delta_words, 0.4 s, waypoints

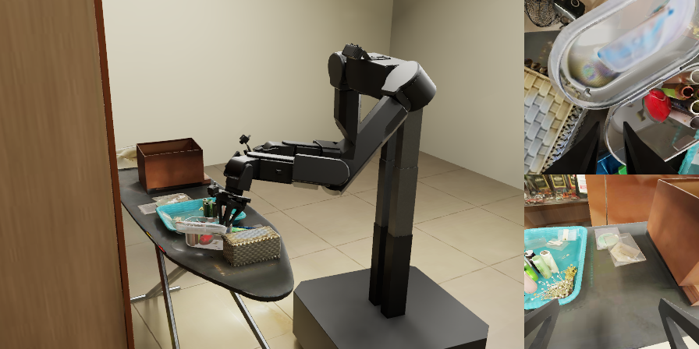R -113 716 2008, -88 36 -30, -32 2 95, 99. L -112 732 1584, -27 91 -31, -76 0 66, 23. Camera 823, 0 34 94, 100 0 0

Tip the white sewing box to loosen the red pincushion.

L right 2 down 14 tipaway 0 open 1
